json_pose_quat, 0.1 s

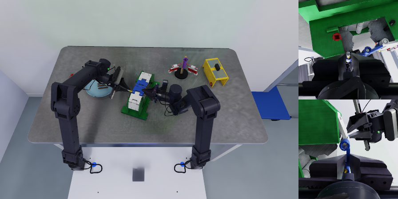R 372 -25 143, 34 94 0, 4 -2 100, 6. L 373 62 145, -12 -80 -59, 91 -33 26, 7. Camera -166 -34 928, 52 -2 -85, -1 -100 2
{"right": {"position": [0.372, -0.025, 0.143], "rotation": [0.104, 0.137, 0.694, 0.699], "gripper": 0.006}, "left": {"position": [0.373, 0.062, 0.145], "rotation": [0.347, 0.761, 0.464, -0.289], "gripper": 0.007}}

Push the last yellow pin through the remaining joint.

{"right": {"position": [0.372, -0.025, 0.144], "gripper": 0.000}, "left": {"position": [0.371, 0.056, 0.145], "rotation": [0.349, 0.760, 0.464, -0.291], "gripper": 0.000}}
